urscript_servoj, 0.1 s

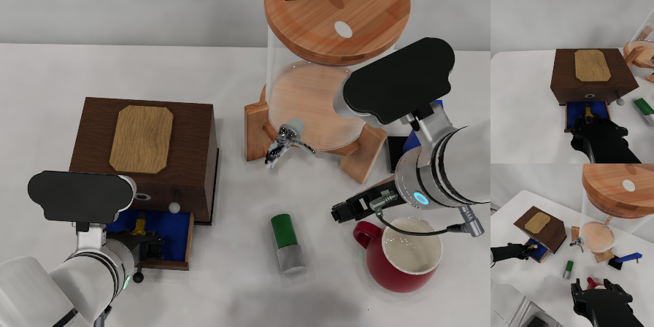R joints 41 97 -100 -114 49 108 30, 345 -142 192, 28 13 -95, 43 -90 0, 62. L joints -17 -112 129 109 -5 -82 -48, 349 140 71, 50 -5 -87, -11 -99 0, 26. Camera 111 6 768, 44 -2 -90, -4 -100 0
servoj([0.7170, 1.6851, -1.7488, -1.9885, 0.8544, 1.8818, 0.5289]) # right
rq_move(0) # right
servoj([-0.3018, -1.9514, 2.2530, 1.8984, -0.0842, -1.4237, -0.8425]) # left
rq_move(149) # left

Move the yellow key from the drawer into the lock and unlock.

servoj([-0.2955, -1.9468, 2.2557, 1.9043, -0.0835, -1.4251, -0.8421]) # left
rq_move(255) # left
